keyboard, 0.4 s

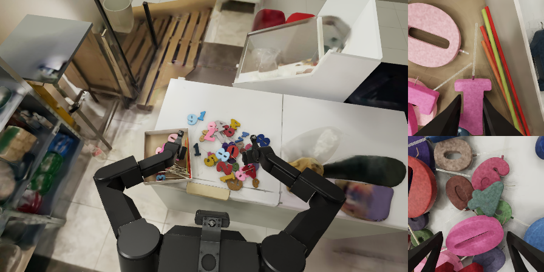R 257 1114 450, -16 96 22, 97 12 19, 81. L -127 1120 483, 5 96 28, 96 3 -27, 26. Camera 1140, 1 89 47, 100 -1 0

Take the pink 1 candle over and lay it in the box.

R> f1 x12 L> a2 r4 z15
